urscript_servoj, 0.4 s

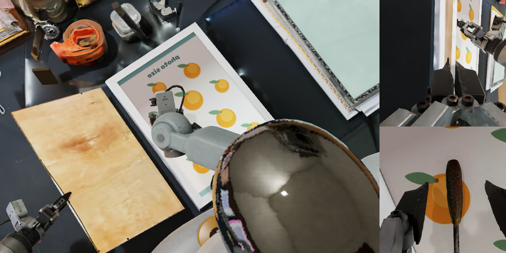R joints -42 90 -10 58 59 -20 52, 504 -58 43, 45 -14 -88, -30 -95 0, 50. L joints 48 -18 30 -84 -111 23 30, 371 273 228, 41 -73 -55, 8 -57 82, 3. Camera 46 110 1500, 25 -14 -96, -48 -88 0
servoj([-0.7336, 1.5638, -0.1768, 1.0075, 1.0274, -0.3554, 0.9089]) # right
rq_move(118) # right
servoj([0.8299, -0.3073, 0.5190, -1.4637, -1.9384, 0.3938, 0.5320]) # left
rq_move(247) # left

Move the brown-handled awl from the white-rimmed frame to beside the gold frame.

servoj([-0.6894, 1.5470, -0.2705, 0.9592, 1.1132, -0.3038, 0.9131]) # right
rq_move(169) # right
rq_move(255) # left
